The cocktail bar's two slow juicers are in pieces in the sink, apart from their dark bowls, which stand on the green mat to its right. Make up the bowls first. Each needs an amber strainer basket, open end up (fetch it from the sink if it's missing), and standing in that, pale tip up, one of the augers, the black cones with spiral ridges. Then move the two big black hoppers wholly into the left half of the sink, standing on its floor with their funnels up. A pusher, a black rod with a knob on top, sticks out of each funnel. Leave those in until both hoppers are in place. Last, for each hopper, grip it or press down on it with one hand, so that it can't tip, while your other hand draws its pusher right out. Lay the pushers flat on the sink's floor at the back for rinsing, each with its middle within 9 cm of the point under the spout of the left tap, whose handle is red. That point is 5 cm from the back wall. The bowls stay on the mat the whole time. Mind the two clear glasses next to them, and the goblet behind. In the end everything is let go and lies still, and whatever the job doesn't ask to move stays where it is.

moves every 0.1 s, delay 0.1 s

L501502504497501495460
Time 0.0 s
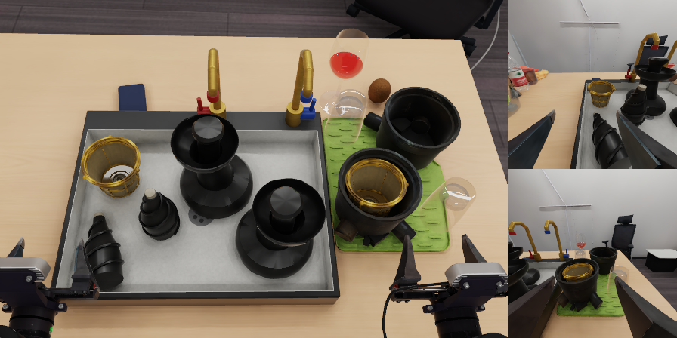C560 R574667317495497600600504505088 L423675315496507600600502504088

L503503507494501489460
L506500514490501476460
L508495519487501466476
L509496524482498455489
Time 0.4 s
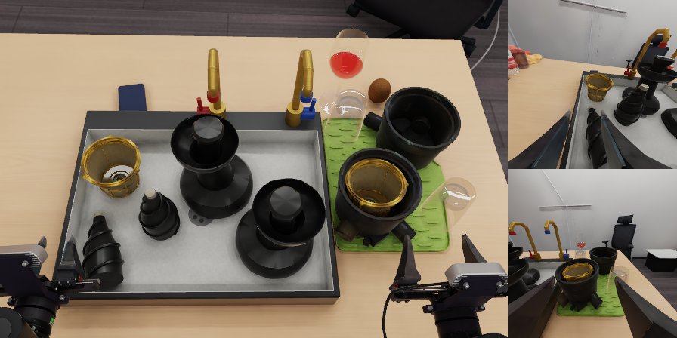C560 R574667317495497600600504505088 L424679319499521598598483505038

L511498526478495449500
L511501526474491447500
L511503524471488447500
L510503523468484448500
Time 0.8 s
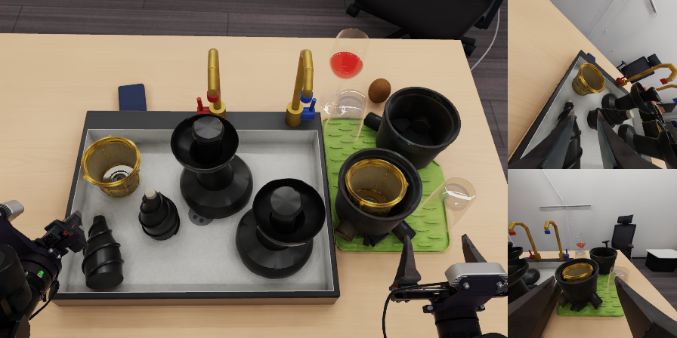C560 R574667317495497600600504505088 L427679329512546588569432525032

L510502522467481450500
L510503521466478452500
L510504520464476454500
L509504519463474457500
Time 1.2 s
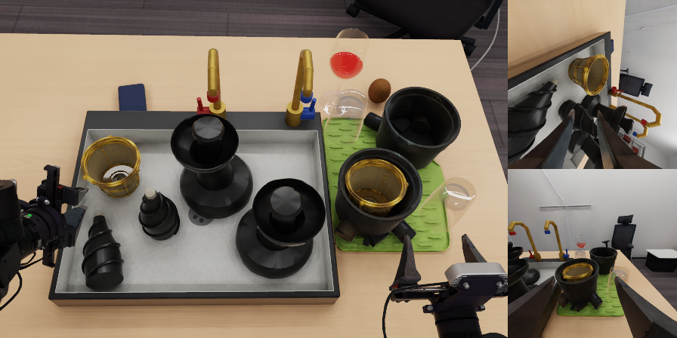C560 R574667317495497600600504505088 L430680338528566570511426566032

L510504518462472459500
L510506515465473465500
L511507512467476470500
L510508508476482479500
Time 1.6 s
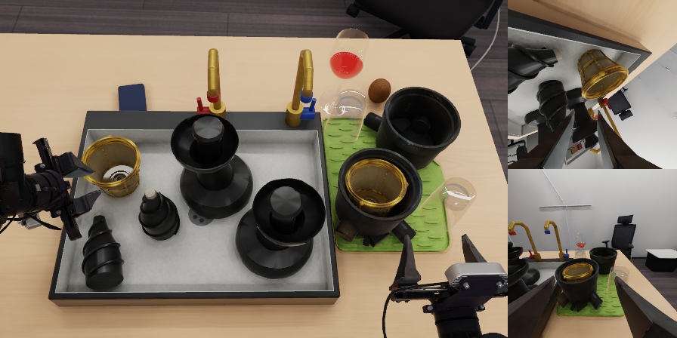C560 R574667317495497600600504505088 L433683346542576550458467584032

L510509505483487485500
L507504502491493492500
L504499501496498496500
L502496499
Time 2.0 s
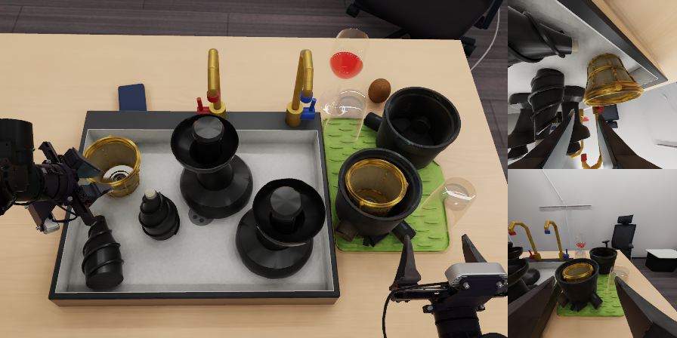C560 R574667317495497600600504505088 L436687349547577543442490581032

L502497498
L501498498
L501498499
L501498499
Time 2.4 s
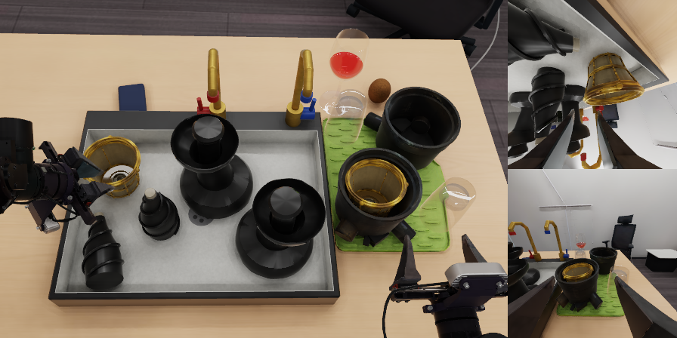C560 R574667317495497600600504505088 L436686348548577542442492581032

hold
hold
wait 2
L505506505
L511514509
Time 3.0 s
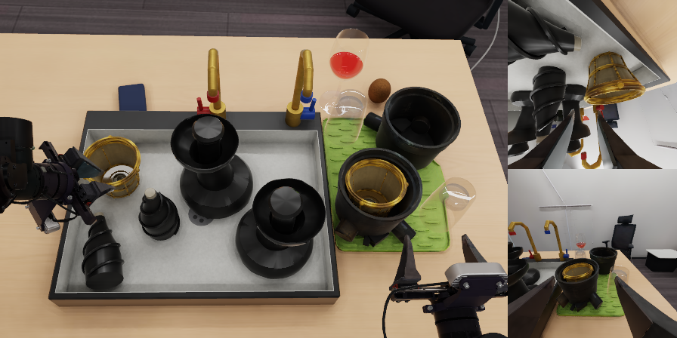C560 R574667317495497600600504505088 L436686348548577542442492581032

L514520512
L513522512
L508518511
L506514510
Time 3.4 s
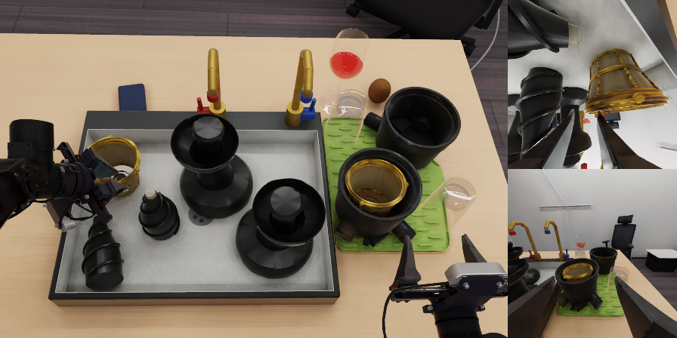C560 R574667317495497600600504505088 L442692352549577541443493582032

L503509506
L501505503
L499503501500499501468
L499503501500499501468
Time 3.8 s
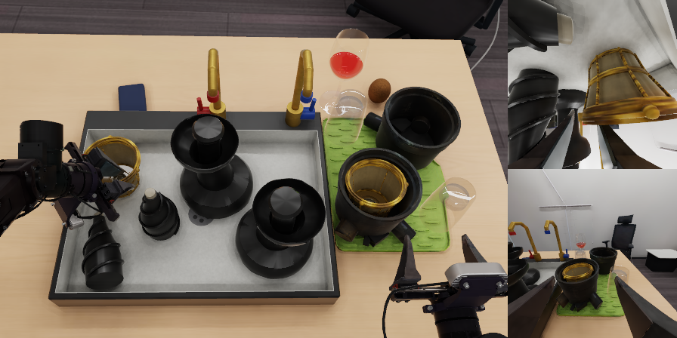C560 R574667317495497600600504505088 L443695354549576542443492582025

L499503501500499501482
L499503500
L499504499
L499504499
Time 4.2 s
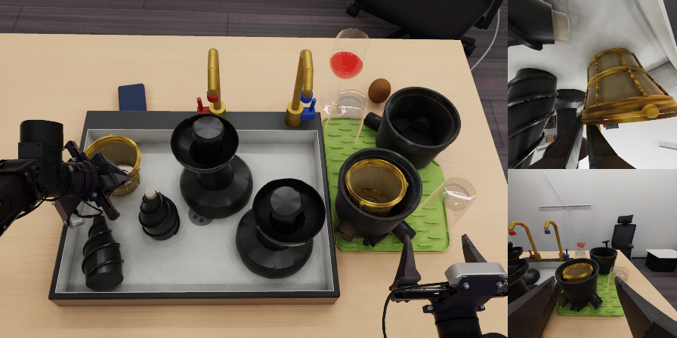C560 R574667317495497600600504505088 L443694354549576543443491581004

L499503498
L499503498
L499503498
L500502498
L500502498
L500502498
L500502498
L500502498
R497492503497497497460 L500487499
R493485505494495494460 L500472500500500500496
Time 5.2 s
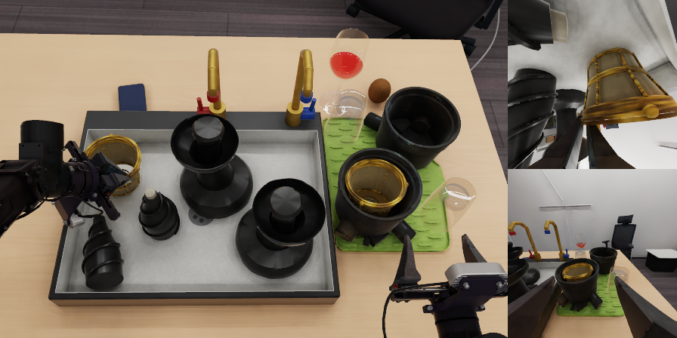C560 R574667318495498600600504505081 L443694354548576543442491581004

R481466509490489487460 L506451497505505504496
R472456512486486482477 L513433496511510507496
R464453518485482479489 L523424493517514511497
R462459523483481477500 L528426489519516513497
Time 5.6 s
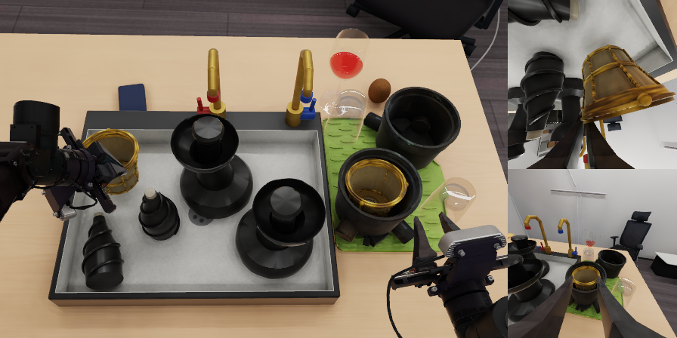C560 R565653321480513597597491521033 L445679352545579542446487583003

R464461527485481478500 L536431485521518513497
R466460528487482480500 L540434483523519512497
R470467524490485484500 L547441483523521510497
R473473521492487487500 L553445483524523507497
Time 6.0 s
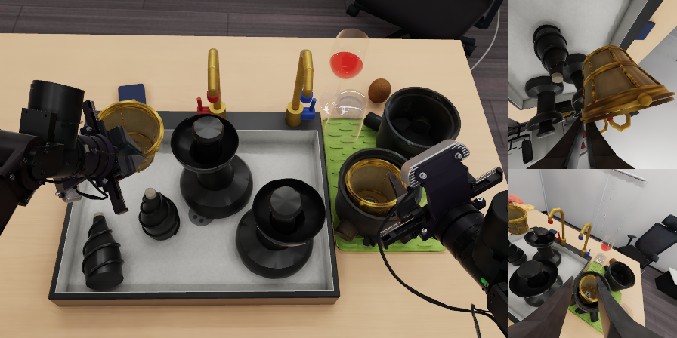C560 R551636332465537586585473546032 L459657345542577548469463588003

R478484515495491491500 L561457484521526503497
R480491512497493494500 L566465484519528500497
R490498506498497496500 L571477487515529497497
R498499502 L574485489511528496497
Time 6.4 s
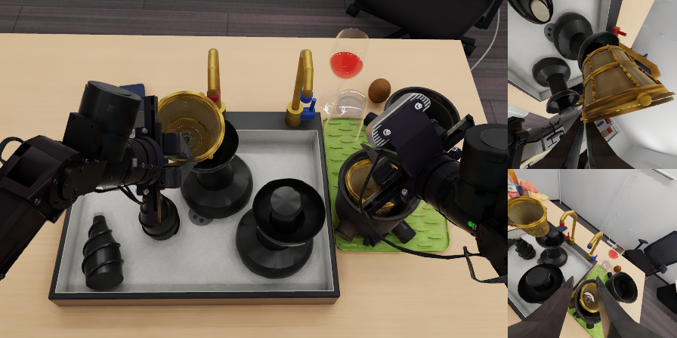C560 R542631338459546579575469558032 L482648337553572545500447585003

R502499499 L575490490508526496497
R502498500 L574492490506524496497
R501498500 L567491491505520496497
R501498500 L559490491505516497497
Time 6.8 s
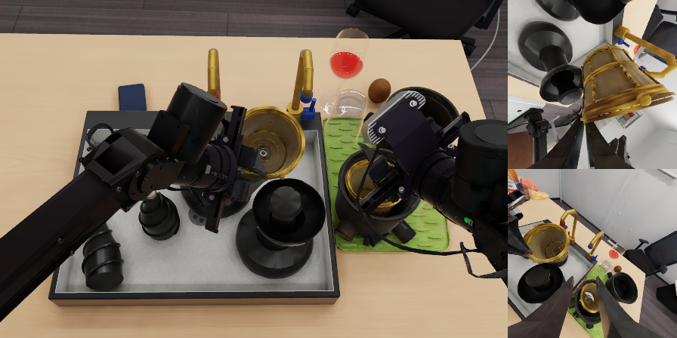C560 R541631339459547578575468558032 L509651333563572528524447581003

R501498500 L545486493506512497497
L535484494507510497497
L519483499507506496497
L509483502506504496497
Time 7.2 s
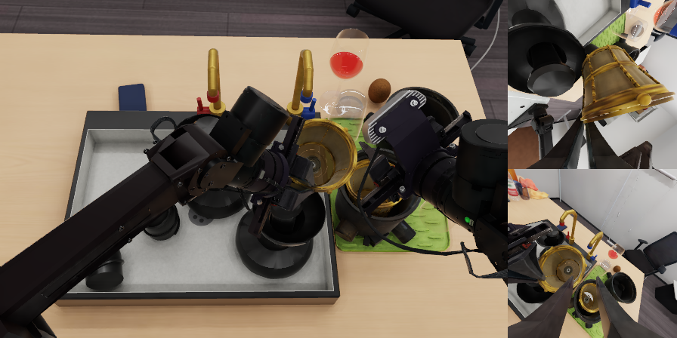C560 R542630339460547579575468558032 L524652329565573519535448578003

L504483504506503496497
L505484504506503495497
L505484504506502495497
L505484504506502495497
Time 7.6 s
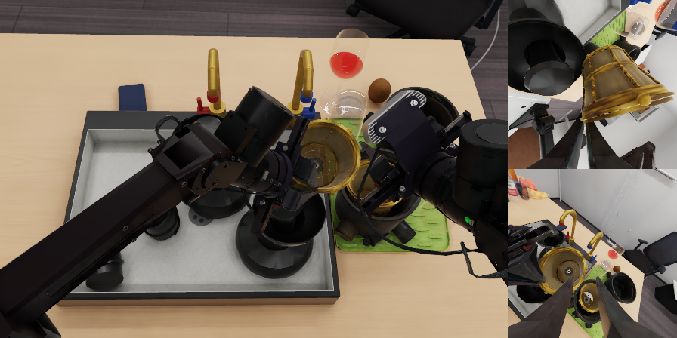C560 R542630339460547579575467558032 L525652329565573519536447577003

L504486503505502496497
L503488501503502497497
L501492500502501497497
L501496499
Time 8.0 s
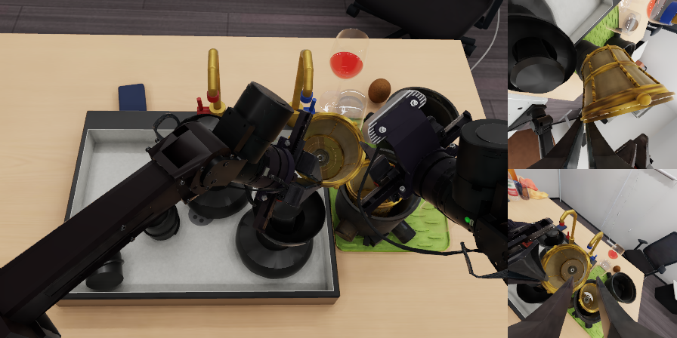C560 R542630339460547579575467558032 L526649330568570521536443574003

hold
hold
hold
R500508509494499503500
R499516519488498505500
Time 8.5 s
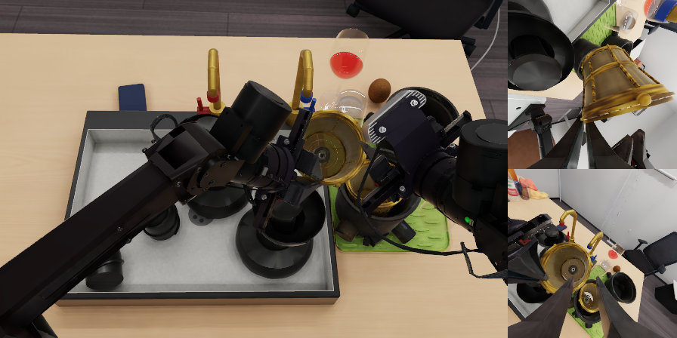C560 R542630339459547578575468558032 L526648330569569522535442573003

R493523524488498505500
R487523523492498504500
R487515519497499503500
R488508517
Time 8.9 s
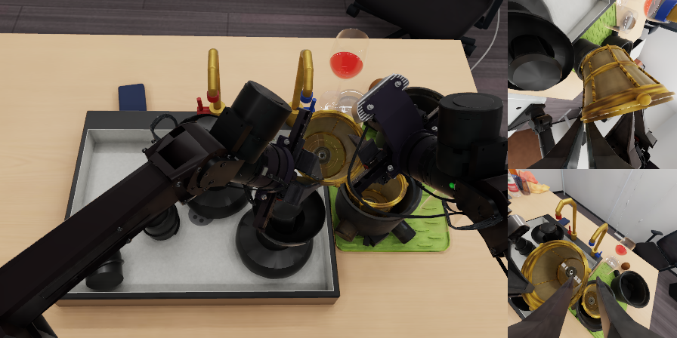C560 R540639348457556571575478562032 L526648330569569522535442573003

R493503510
R497501505
R500499502500500501468
R500500501500500501468
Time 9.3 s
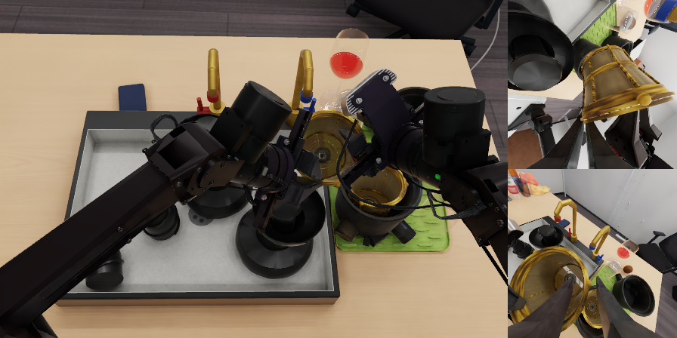C560 R537640351456555571575478563025 L526648330569569522535442573003

R499500501500500501482
R499501500
hold
hold
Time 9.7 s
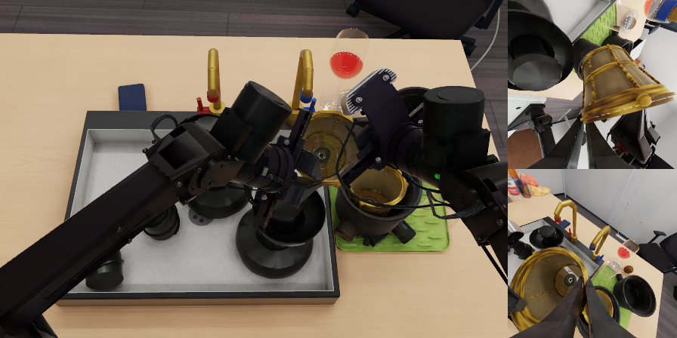C560 R537640351456555571575479562005 L526648330569569522535442573003

hold
hold
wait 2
L500500500500500500521
L500500500500500500521
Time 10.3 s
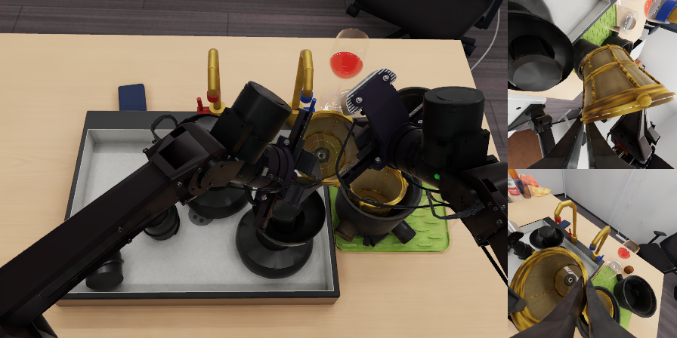C560 R537640351456554571575479562005 L526648330569569522535442573005

L499500500500500500515
R499497500
R499497500
R499497500
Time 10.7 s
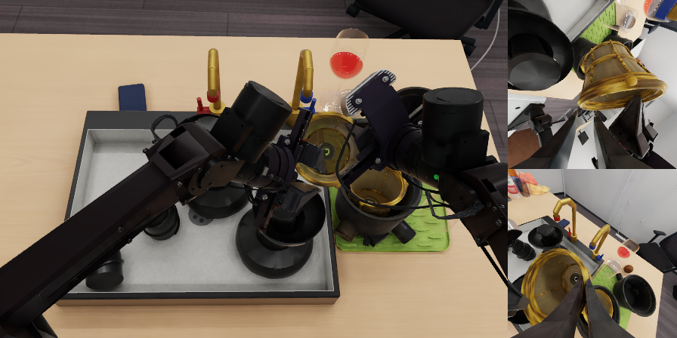C560 R537641351456555571575479562004 L526648330569569522535442573023

R499498500
hold
hold
L494491496
L490481492
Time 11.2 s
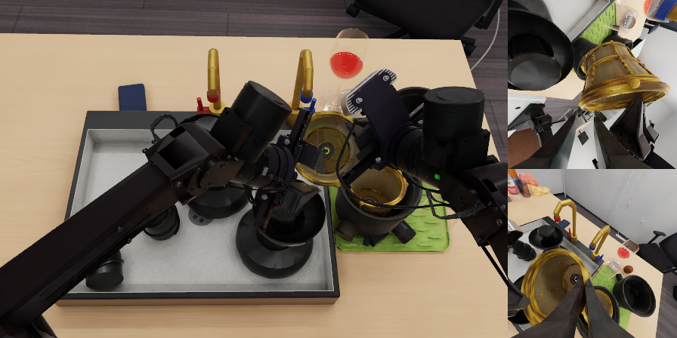C560 R537640351456555571575479562004 L526648330569569521535442573023

R500499499 L486473490
R499497498 L485473490
R500496498 L477492491503501506540
R500495498 L469509492506502510540
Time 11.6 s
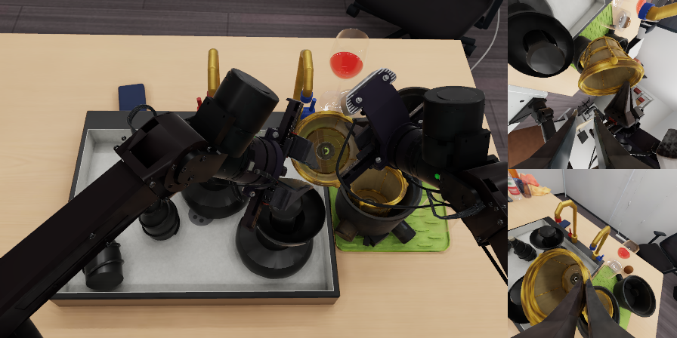C560 R537640351456555571575479563004 L521639326569569522535441573029

R501494497499502500497 L456526493510504516540
R501492496 L449533495513505520532
R508490498497506501497 L445537496514506523519
R515488500495511502497 L445540497513507524507
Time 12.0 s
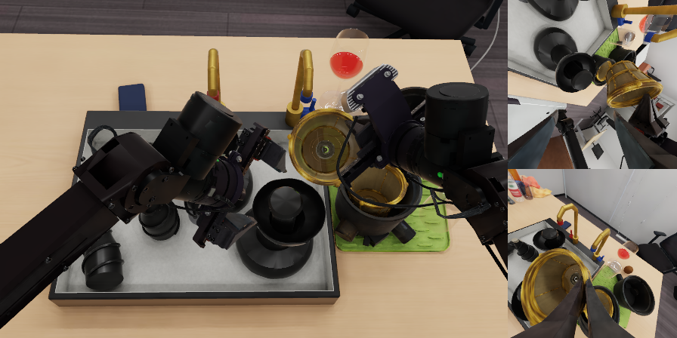C560 R537637349456555571576480562004 L504647322556579527550443564083

R527496509493516502497 L444542497511508525500
R536506516491520503497 L444542497510509525500
R545517524490522503497 L444542498508509525500
R548521528491522503497 L444541498507508525500
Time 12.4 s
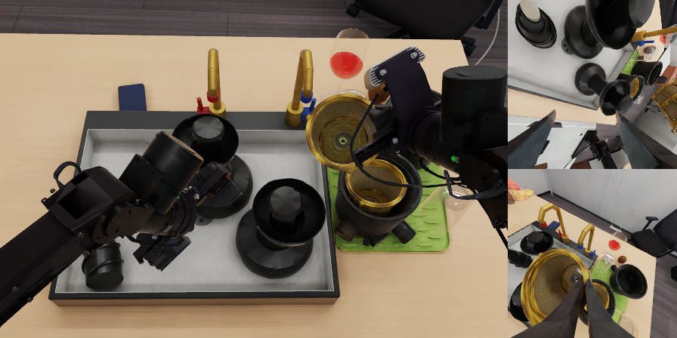C560 R546635354468559574587487548004 L483663319533589532572455552086

R550521530492522504497 L445540499505508525500
R550521531493522504497 L444539499504507525500
R551519531493522504497 L442537499503507524500
R552517531493522504497 L442535499502506524500
